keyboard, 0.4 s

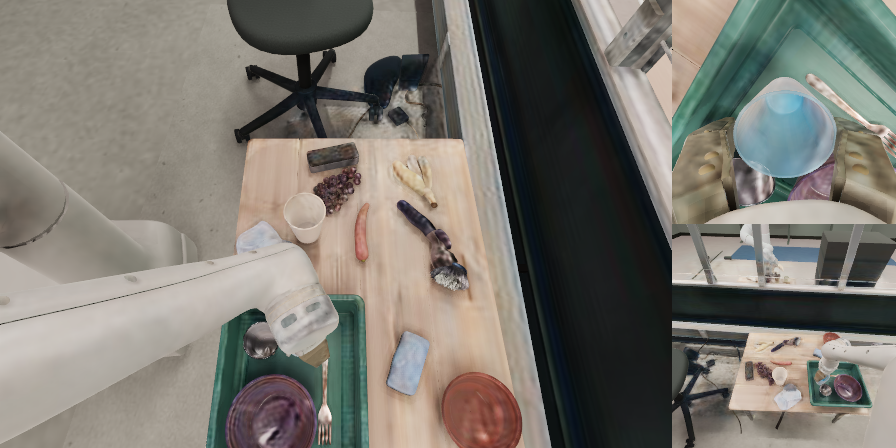R -54 702 124, 0 100 0, 61 0 -79, 114. Camera 792, 1 89 45, 100 -1 0

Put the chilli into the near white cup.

> d18 r43 w22 i5 q8 l2 x30
